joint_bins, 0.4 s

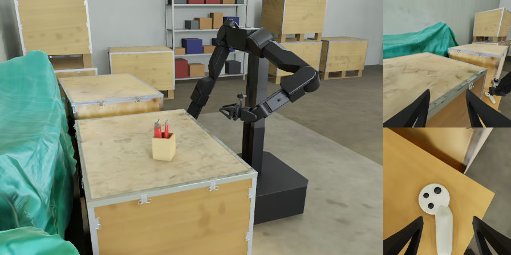R joints -23 5 5 -2 -54 -17 -20, 440 -358 -314, 39 -52 -76, -79 -61 1, 66. L joints -30 -61 -13 99 34 -22 44, 376 305 110, 71 -70 8, -70 -71 0, 49. Torso joints 91. Base. Camera 1114 1854 628, -32 -88 -34, -94 34 0

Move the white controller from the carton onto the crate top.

128 128 128 128 128 128 128 168 123 124 132 134 131 130 127 129 132 128 128 128
